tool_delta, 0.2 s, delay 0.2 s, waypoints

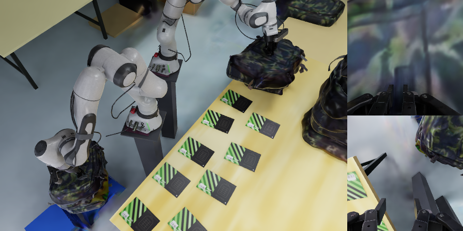R -514 1271 555, 20 97 12, -54 1 84, 49. L 591 1178 1303, 24 93 -29, -75 -1 -67, 17. Camera 1517, -3 81 58, 100 4 0

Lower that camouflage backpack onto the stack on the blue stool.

R396381454494494481499 L545654488492500524483
